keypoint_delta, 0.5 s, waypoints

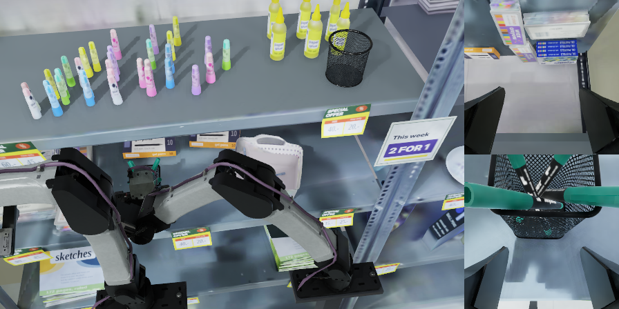R -221 963 725, -11 43 89, 99 -4 14, 86. L -497 764 552, -6 89 46, -100 -1 -10, 87. Camera 997, 0 72 69, 100 0 0

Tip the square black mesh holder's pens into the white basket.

R488516546495457518505463514 L500500500
